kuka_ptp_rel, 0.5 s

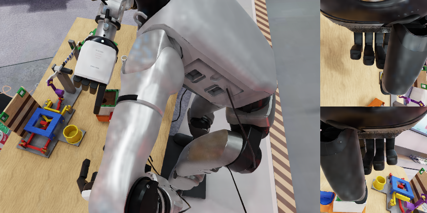R joints -60 -56 19 -32 -53 -45 30, 180 31 308, 17 5 -98, -11 99 4, 89, tips 9 61 195, -9 208 192, -14 79 131, -32 79 122, -51 87 115. L joints -21 87 -80 -10 -61 -64 40, 139 199 279, 56 -83 -7, -71 -52 48, 55, tips -53 -80 191, -71 -188 184, -50 -79 119, -66 -78 108, -83 -83 96. Camera -54 359 879, 8 -48 -87, -99 -17 0

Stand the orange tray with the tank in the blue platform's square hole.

R: PTP_REL {A1 4.15, A2 -2.86, A3 -3.04, A4 -2.49, A5 -0.58, A6 -2.56, A7 -2.87}
R: GRIP(95.6)
L: GRIP(62.1)
